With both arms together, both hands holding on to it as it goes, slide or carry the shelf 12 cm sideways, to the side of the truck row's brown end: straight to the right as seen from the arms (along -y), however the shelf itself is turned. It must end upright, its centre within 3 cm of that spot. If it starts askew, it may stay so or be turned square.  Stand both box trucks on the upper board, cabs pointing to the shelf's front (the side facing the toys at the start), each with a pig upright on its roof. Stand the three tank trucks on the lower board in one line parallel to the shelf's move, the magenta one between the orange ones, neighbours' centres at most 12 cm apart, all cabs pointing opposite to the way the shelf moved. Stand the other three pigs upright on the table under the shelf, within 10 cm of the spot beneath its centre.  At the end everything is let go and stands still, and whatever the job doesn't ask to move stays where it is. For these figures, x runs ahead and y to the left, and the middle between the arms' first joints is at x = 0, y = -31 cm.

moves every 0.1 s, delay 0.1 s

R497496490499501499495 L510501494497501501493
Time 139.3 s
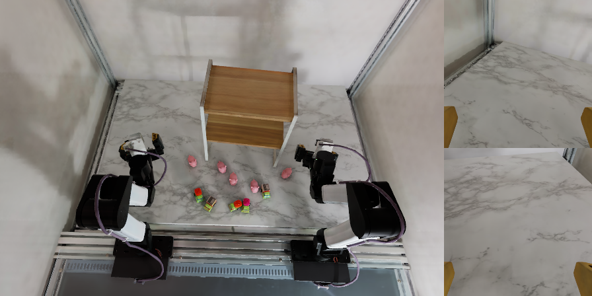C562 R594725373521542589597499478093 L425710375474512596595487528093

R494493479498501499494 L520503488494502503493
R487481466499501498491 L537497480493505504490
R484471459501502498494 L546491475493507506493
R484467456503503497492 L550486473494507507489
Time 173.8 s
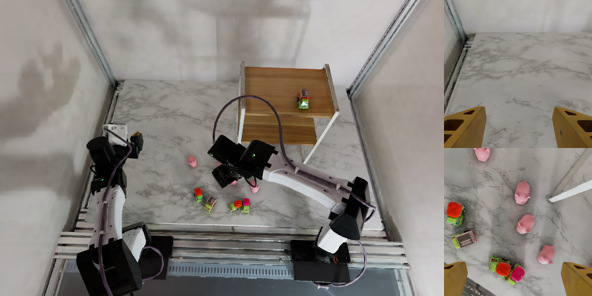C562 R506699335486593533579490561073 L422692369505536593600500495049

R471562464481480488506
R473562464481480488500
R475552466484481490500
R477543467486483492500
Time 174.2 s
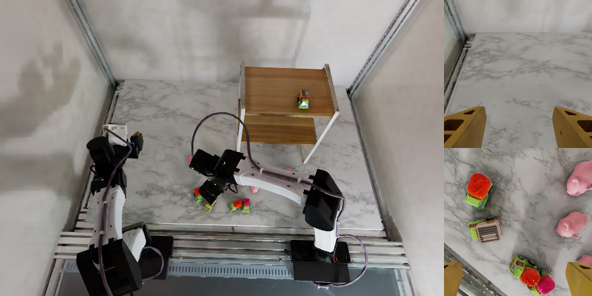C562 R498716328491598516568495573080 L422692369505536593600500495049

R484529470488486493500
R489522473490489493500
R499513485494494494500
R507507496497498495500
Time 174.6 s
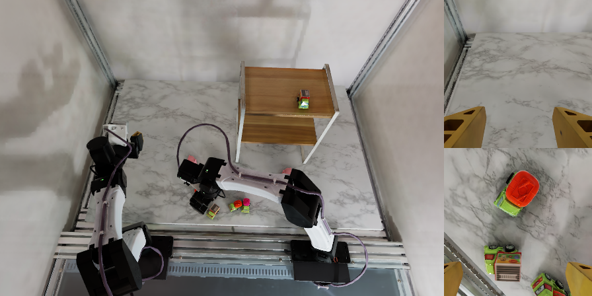C562 R489728321494600504557501582080 L422692369505536593600500495049

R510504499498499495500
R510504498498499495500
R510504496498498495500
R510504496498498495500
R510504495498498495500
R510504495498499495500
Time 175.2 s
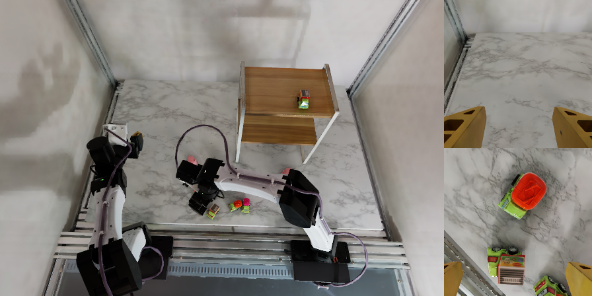C562 R488728321494600503556501583080 L422692369505536593600500495049

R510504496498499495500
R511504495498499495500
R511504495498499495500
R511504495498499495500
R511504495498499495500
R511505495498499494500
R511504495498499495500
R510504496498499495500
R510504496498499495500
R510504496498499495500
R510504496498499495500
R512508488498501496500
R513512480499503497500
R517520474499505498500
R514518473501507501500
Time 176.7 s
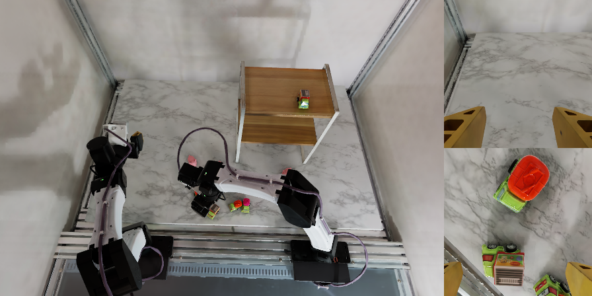C562 R492733318498600501557500582080 L422692369505536593600500495049

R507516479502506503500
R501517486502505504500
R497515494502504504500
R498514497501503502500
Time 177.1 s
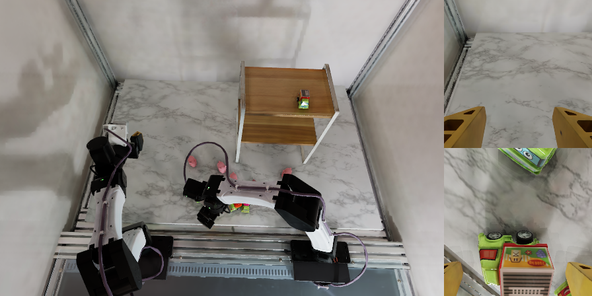C562 R496742311501600500559499580080 L422692369505536593600500495049

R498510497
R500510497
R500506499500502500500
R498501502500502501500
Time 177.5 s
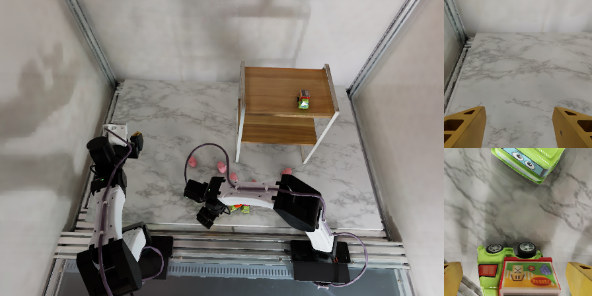C562 R495744312498600501560500580080 L422692369505536593600500495049

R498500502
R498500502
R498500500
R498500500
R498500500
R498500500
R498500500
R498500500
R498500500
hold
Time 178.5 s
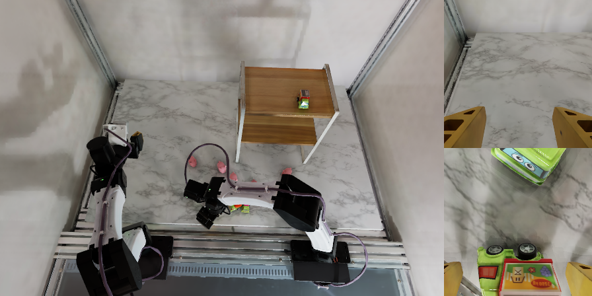C562 R495744312498600502560500580080 L422692369505536593600500495049

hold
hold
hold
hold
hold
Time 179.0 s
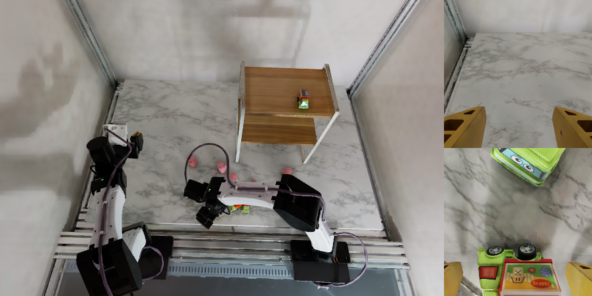C562 R495744312498600502561500579080 L422692369505536593600500495049

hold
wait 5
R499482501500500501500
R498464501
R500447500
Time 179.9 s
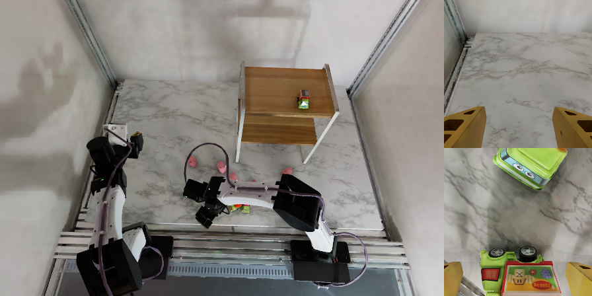C562 R494743313497600502561501579080 L422692369505536593600500495049

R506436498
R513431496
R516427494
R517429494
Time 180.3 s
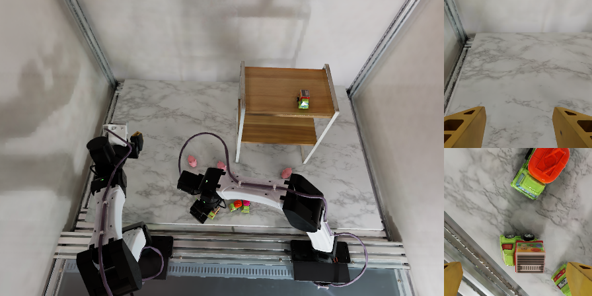C562 R490728314494600503561501579080 L422692369505536593600500495049

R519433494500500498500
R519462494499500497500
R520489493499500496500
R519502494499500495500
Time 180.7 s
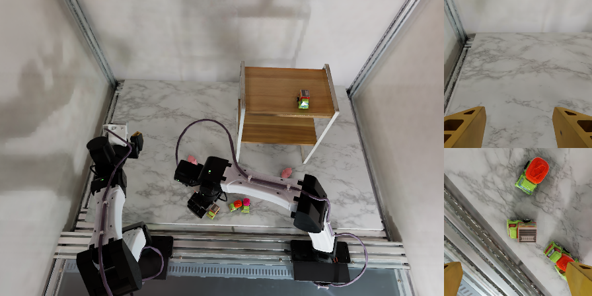C562 R490713314493600503561502579080 L422692369505536593600500495049

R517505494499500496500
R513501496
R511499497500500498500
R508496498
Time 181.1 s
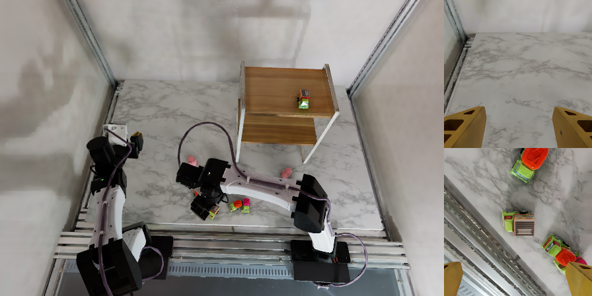C562 R492716313497600501561501579080 L422692369505536593600500495049

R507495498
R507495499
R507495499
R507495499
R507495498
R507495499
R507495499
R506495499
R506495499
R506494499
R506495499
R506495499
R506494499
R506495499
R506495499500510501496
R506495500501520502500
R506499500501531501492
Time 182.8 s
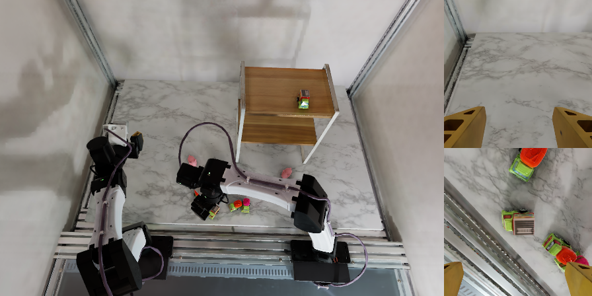C562 R493716313498600501563500578079 L422692369505536593600500495049

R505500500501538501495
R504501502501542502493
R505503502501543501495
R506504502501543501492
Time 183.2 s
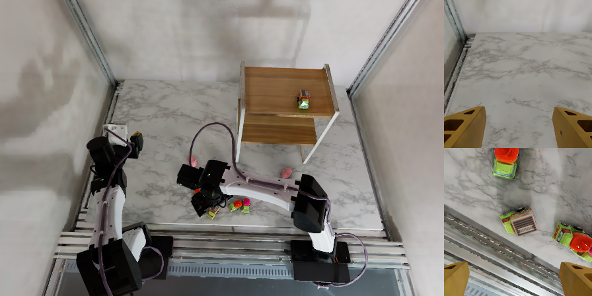C562 R493718313498600501584501554070 L422692369505536593600500495049

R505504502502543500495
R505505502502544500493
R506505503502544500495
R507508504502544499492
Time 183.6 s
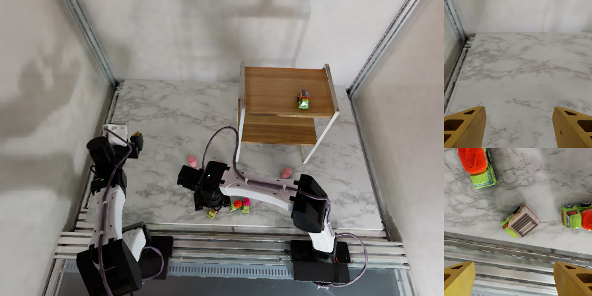C562 R493720312498600501599502516060 L422692369505536593600500495049

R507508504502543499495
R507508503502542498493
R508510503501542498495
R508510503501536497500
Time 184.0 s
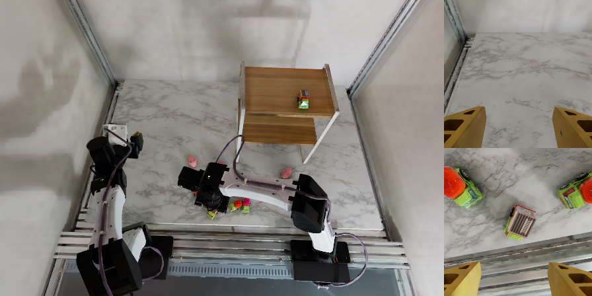C562 R493722313498600501597502475051 L422692369505536593600500495049

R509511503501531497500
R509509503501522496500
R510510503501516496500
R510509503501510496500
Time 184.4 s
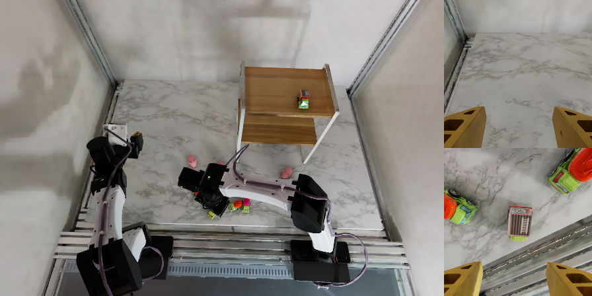C562 R493723313498600501585503447049 L422692369505536593600500495049

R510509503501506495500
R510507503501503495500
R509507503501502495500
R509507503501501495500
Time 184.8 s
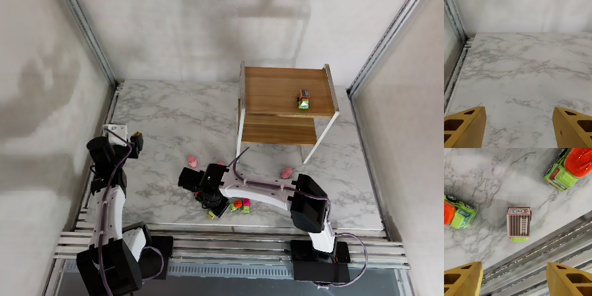C562 R493723313498600501580503440049 L422692369505536593600500495049

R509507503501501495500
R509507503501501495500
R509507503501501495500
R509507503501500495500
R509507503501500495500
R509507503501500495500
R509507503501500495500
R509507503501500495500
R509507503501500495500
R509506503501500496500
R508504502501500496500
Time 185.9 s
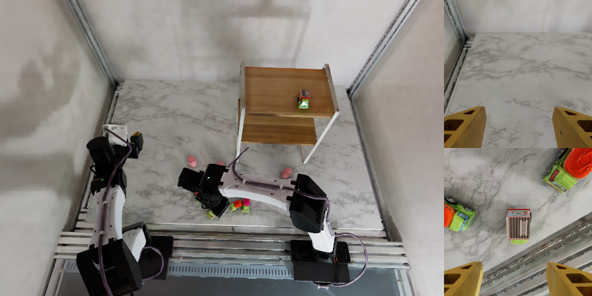C562 R493724313499600502580502440049 L422692369505536593600500495049

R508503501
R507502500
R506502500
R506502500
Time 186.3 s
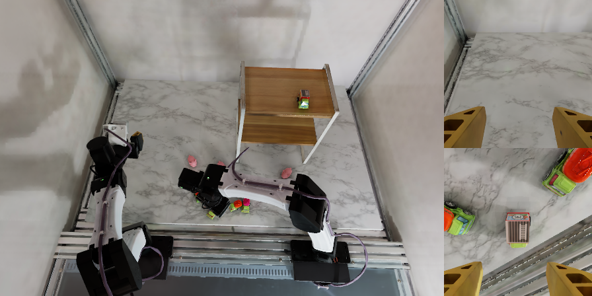C562 R494724313500600503580502440049 L422692369505536593600500495049

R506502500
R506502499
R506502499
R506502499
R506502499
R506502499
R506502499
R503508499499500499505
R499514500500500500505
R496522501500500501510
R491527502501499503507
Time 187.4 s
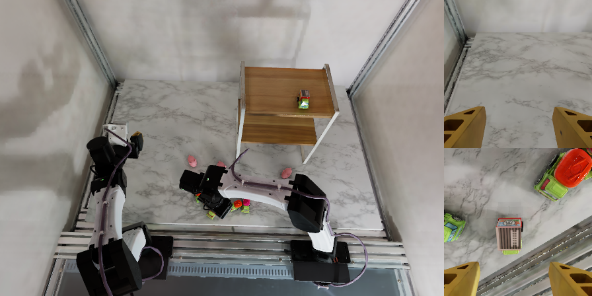C562 R496727313503600502580498440055 L422692369505536593600500495049

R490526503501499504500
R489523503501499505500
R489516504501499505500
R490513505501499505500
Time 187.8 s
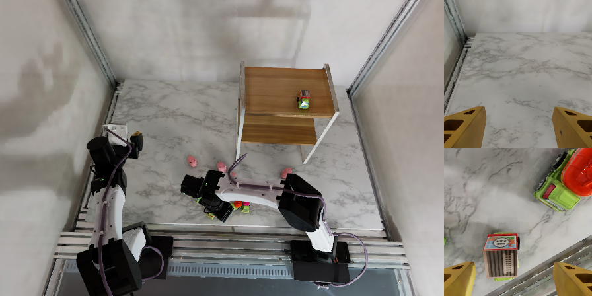C562 R497736312505600501580497440060 L422692369505536593600500495049

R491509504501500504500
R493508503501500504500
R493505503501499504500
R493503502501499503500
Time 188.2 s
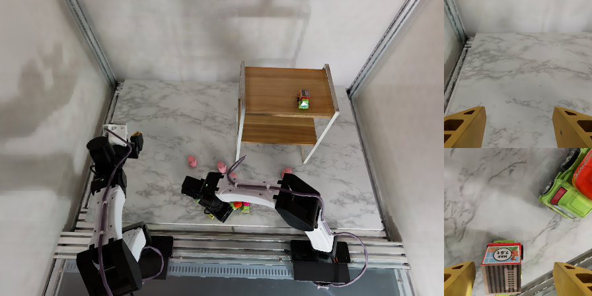C562 R497739313505600501580497440060 L422692369505536593600500495049

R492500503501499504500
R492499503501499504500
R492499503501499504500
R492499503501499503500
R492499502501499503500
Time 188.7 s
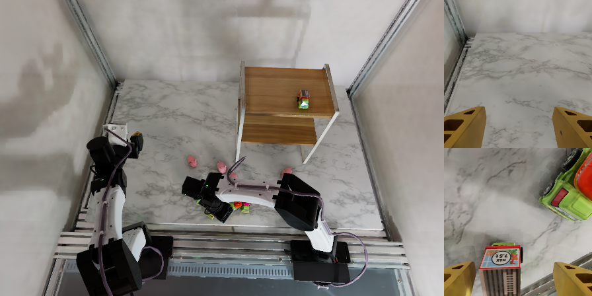C562 R497739313504600502580497440060 L422692369505536593600500495049

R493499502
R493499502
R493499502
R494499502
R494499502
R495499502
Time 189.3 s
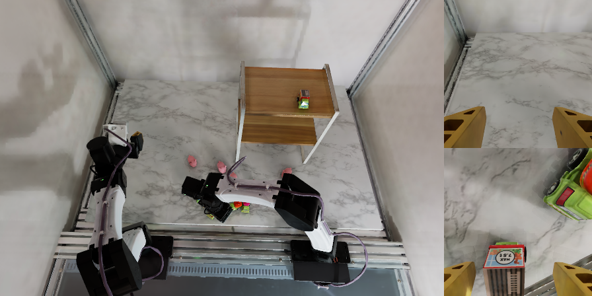C562 R496739313504600502580498440060 L422692369505536593600500495049

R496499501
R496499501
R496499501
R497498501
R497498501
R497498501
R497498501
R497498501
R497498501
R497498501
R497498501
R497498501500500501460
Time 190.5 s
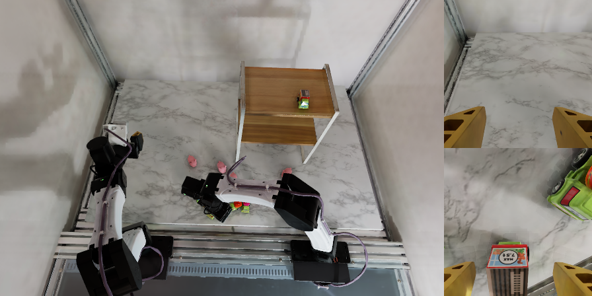C562 R495740313503600502580499440060 L422692369505536593600500495049

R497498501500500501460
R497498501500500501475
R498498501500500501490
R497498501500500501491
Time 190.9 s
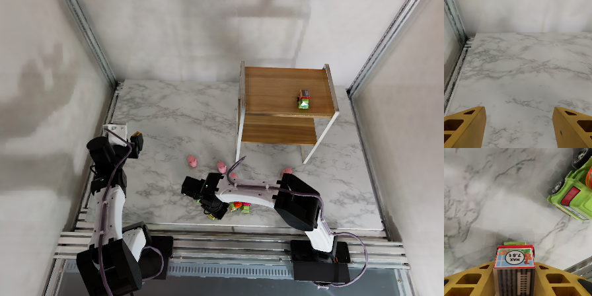C562 R495740313503600502580499440025 L422692369505536593600500495049

R498498501500500501491
R495474501500500503490
R492450502501500505490
R494430503501499505490
R501420501501497503490
